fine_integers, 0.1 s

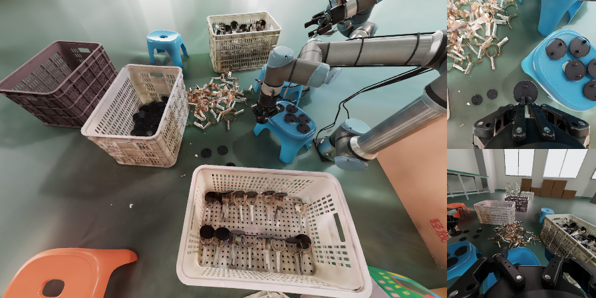R 150 -224 423, 85 -11 -52, -9 -99 6, 87. L 451 238 242, -1 0 -100, -97 22 1, 9. Camera 679 757 837, -4 -52 -85, -100 7 0
14989,-22421,42253,26530,-769,14884,8730,45144,23833,24197,19543,-24544,-81,903

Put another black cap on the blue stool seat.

14990,-22421,42257,26530,-769,14885,8734,36175,20580,26362,19510,-24552,-70,26
